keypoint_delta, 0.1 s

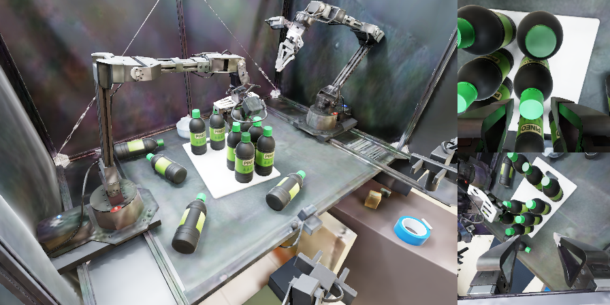R 182 258 885, -52 82 -25, 29 44 85, 56. L 26 405 721, 1 100 3, -85 3 -52, 45. Camera 604, 0 59 81, 100 0 0

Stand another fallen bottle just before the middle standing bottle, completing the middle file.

R500500500498498496501502504 L501495501495499496503500501
